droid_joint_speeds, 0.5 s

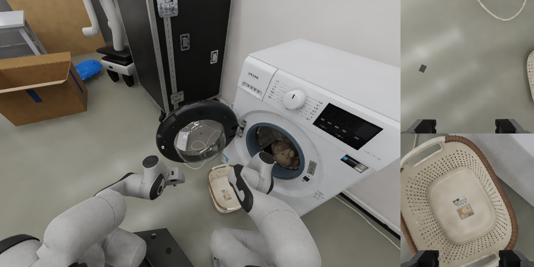R joints -6 -40 -12 -167 1 129 39, 302 -320 274, 6 13 -99, -18 -97 -14, 49. L joints -17 -34 -12 -169 -21 143 27, 295 92 245, 8 -16 -98, 11 -98 17, 49. Camera -100 -64 1105, 68 -1 -73, 1 -100 3

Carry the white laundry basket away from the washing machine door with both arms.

[-0.05, 0.11, -0.17, -0.06, 0.04, 0.16, -0.11, 0.35, -0.15, 0.40, -0.17, 0.17, -0.18, 0.35, -0.21, 0.36]
